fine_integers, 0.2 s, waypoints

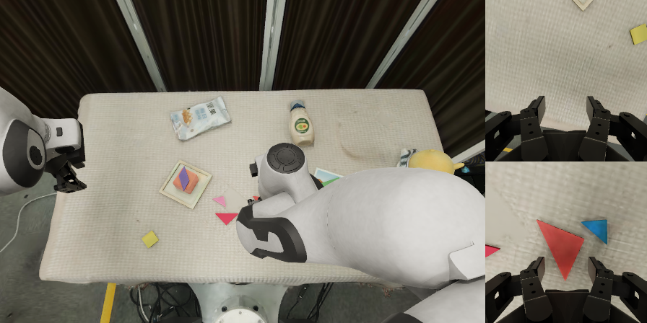R 398 -93 35, -1 0 -100, 27 -96 0, 54. L 437 395 169, 0 0 -100, -95 -30 0, 51. Camera 173 -24 850, 41 2 -91, 2 -100 -1
39773,-9343,3528,-31108,-4283,136,5361,43712,39545,16871,25306,-18589,81,5119

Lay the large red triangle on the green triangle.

39880,-9220,2903,-31114,-4293,107,5332,43699,39551,16864,25297,-18578,62,5122
